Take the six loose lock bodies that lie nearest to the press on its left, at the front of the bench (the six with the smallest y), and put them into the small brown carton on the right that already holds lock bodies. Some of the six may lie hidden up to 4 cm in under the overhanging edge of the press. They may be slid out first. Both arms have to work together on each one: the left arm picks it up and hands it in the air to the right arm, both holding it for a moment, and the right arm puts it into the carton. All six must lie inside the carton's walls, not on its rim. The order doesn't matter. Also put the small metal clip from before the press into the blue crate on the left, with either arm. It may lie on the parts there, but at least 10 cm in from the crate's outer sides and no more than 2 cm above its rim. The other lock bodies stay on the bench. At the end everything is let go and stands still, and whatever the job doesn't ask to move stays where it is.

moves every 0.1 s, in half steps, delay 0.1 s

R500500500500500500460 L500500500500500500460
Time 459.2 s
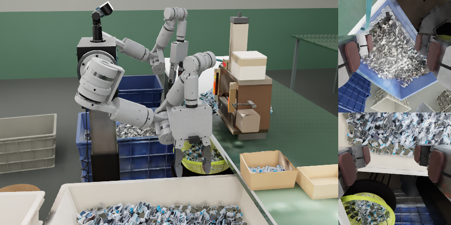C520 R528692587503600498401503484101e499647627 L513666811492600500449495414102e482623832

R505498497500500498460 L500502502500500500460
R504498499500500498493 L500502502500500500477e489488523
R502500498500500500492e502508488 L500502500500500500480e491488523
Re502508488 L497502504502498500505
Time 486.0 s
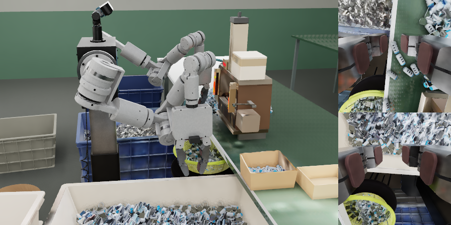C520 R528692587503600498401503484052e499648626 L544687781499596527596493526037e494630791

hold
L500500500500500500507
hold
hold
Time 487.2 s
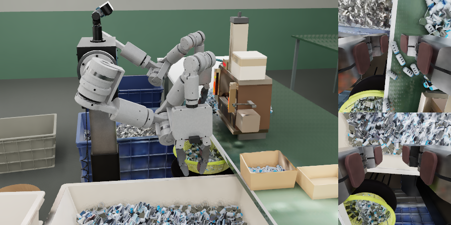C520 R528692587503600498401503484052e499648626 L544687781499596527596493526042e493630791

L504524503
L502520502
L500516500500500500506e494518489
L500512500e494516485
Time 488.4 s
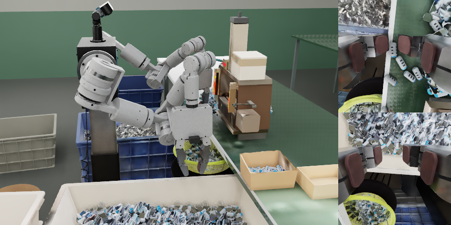C520 R528692587503600498401503484052e499648626 L545694781499596527596494526015e492635790

L500504500e497510492
L500504500e496510489
L498506498
L500506500
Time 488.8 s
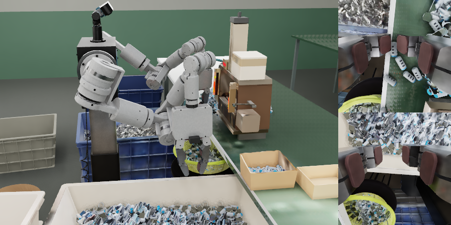C520 R528692587503600498401503484052e499648626 L545694781500596527596493526017e491636789

L500508500
L498508500
L498506500
L500506498
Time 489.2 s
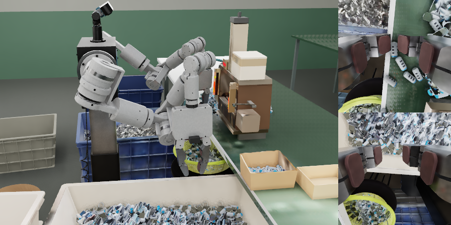C520 R528692587503600498401503484053e499648626 L545694782500596527596493525017e491636789

L500504498
L500506500
L500496500
L500490498
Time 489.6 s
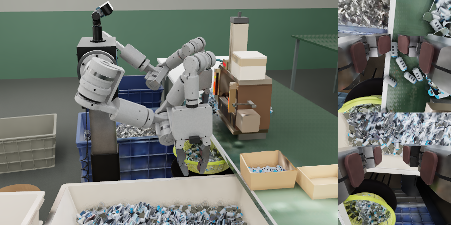C520 R528692587503600498401503484053e499648626 L545695781500596527596493525017e491636789

L500482498
L498474500
L498472498
L500472498
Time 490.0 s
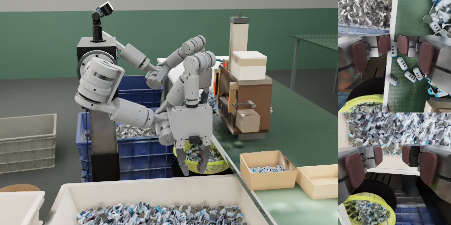C520 R528692587503600498401503484052e499648626 L544692782499596527596494526017e492635789

L500472500
L498472500
L498480500
L500490500
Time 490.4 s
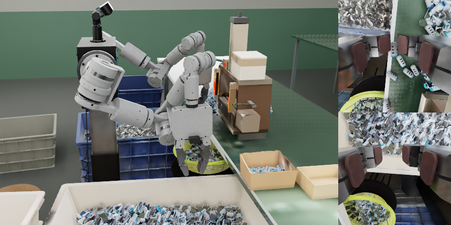C520 R528692587503600498401503484053e499648626 L544686782499596527596494526017e493632788

hold
hold
hold
hold
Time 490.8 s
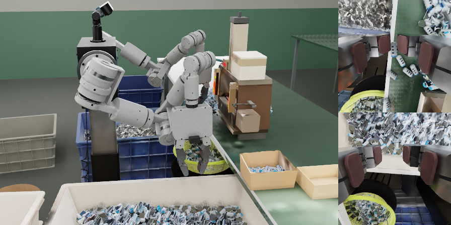C520 R528692587503600498401503484053e499648626 L544685782499596527596494526017e493631788

hold
hold
hold
hold
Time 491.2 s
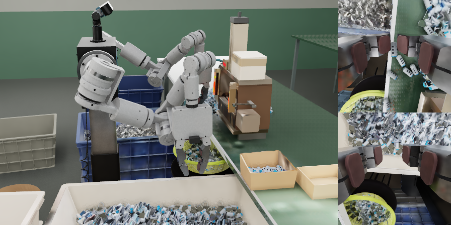C520 R528692587503600498401503484051e499648626 L544685782499596527596494526017e493631788

hold
hold
hold
hold
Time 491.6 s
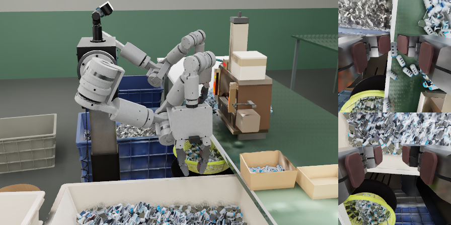C520 R528692587503600498401503484052e499648626 L544685782499596527596494526017e493631788

hold
hold
hold
hold
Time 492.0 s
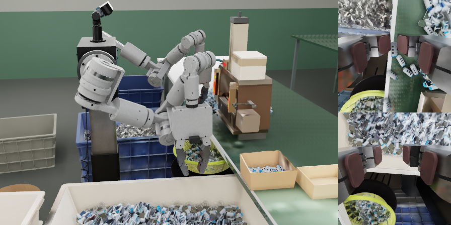C520 R529692587503600498401503484053e499648626 L544685782499596527596494526017e493631788

hold
hold
hold
hold
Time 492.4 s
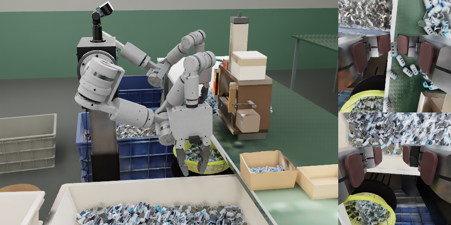C520 R528692587503600498401503484052e499648626 L544685782499596527596494526017e493631788

hold
hold
hold
hold
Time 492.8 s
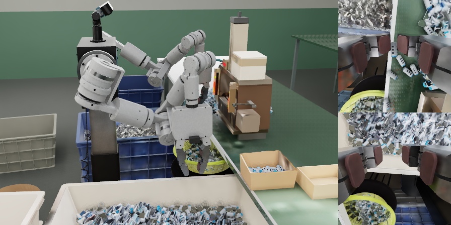C520 R529692587503600498401503484052e499648626 L544685782499596527596494526017e493631788

hold
hold
hold
hold
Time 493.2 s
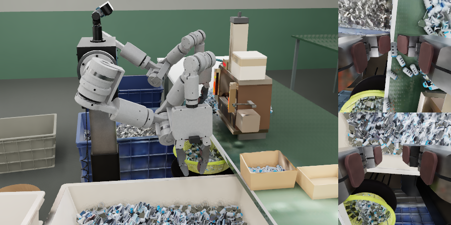C520 R529692587503600498401503484053e499648626 L544685782499596527596494526017e493631788

L506510501
L512522502
L514526502
L512524502
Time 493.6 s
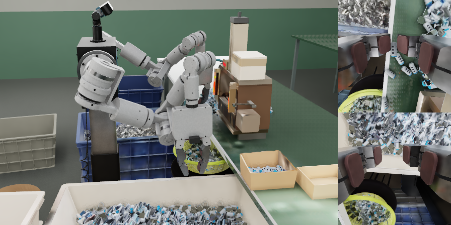C520 R528692587503600498401503484053e499648626 L546687780499597526596494526017e493631788

L510522503
L508516503
L504512501
L500514500
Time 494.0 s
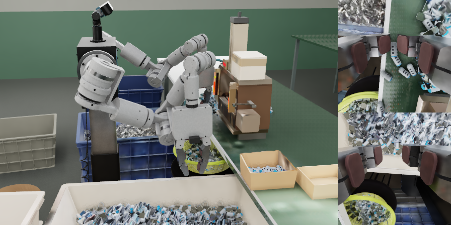C520 R529692587503600498401503484051e499648626 L548691781499596526596493526017e493632788

L498508500500500500522
L498502502500500500522
L500500500500500500506
hold
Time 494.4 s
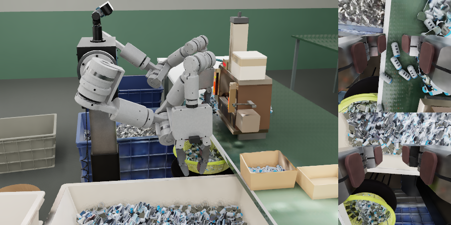C520 R528692587503600498401503484052e499648626 L548693781499596527596494526040e493633789

L500496500
L500494500
L496484499500500500506
L492476499
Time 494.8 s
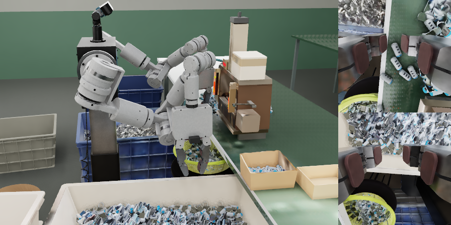C520 R529692587503600498401503484053e499648626 L547692782498596527596494526040e493633789

L492474499
L490474499500500500505
L490474497
L494482497
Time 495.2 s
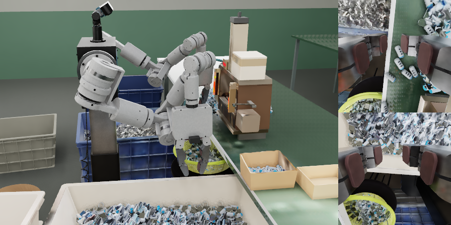C520 R529692587503600498401503484052e499648626 L545687782498596527596495526040e493631788

L498494500
L500500500500500500506
hold
hold
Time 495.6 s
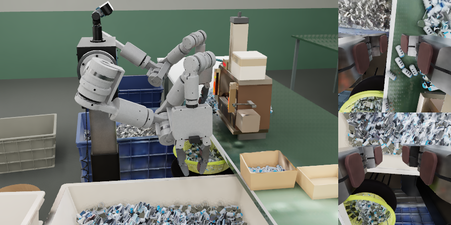C520 R529692587503600498401503484052e499648626 L544686782498596527596494526039e493630788

hold
L500500500500500500507
hold
hold
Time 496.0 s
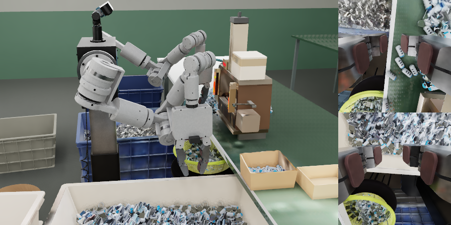C520 R529692587503600498401503484053e499648626 L544686782498596527596494526039e493630788

hold
L500500500500500500507
hold
hold
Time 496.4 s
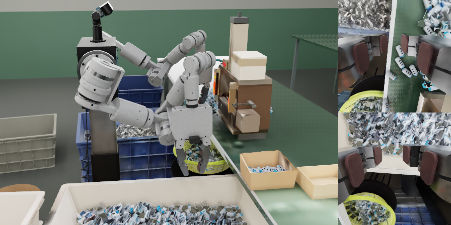C520 R529692587503600498401503484052e499648626 L544686782498596527596494526037e493630788

hold
L500500500500500500507
hold
hold
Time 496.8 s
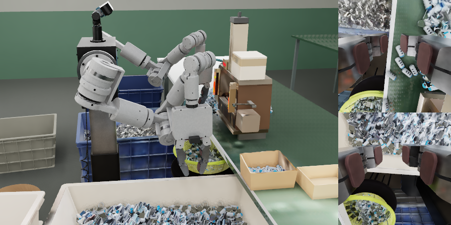C520 R529692587503600498401503484052e499648626 L544686782498596527596494526035e493630788

L500500500500500500506
hold
hold
hold
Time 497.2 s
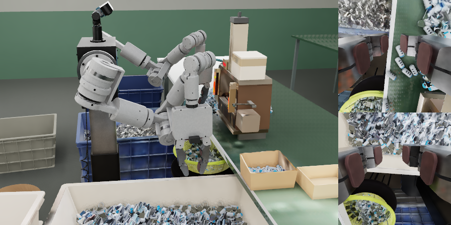C520 R529692587503600498401503484053e499648626 L544686782498596527596494526034e493630788

L500500500500500500508
hold
hold
hold
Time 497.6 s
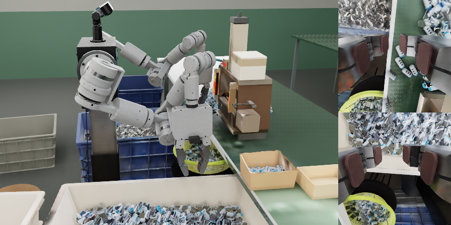C520 R529692587503600498401503484053e499648626 L544686782498596527596494526033e493630788

L500500500500500500508
hold
hold
hold
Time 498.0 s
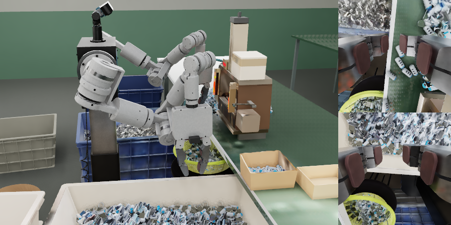C520 R529692587503600498401503484052e499648626 L544686782498596527596494526033e493630788

L500500500500500500507
hold
hold
hold
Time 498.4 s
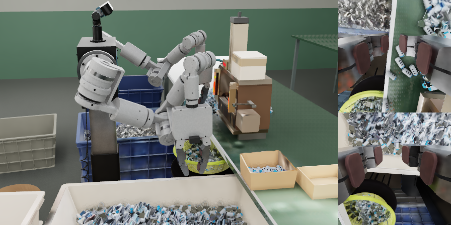C520 R529692587503600498401503484052e499648626 L544686782498596527596494526033e493630788

L500500500500500500506
hold
hold
hold
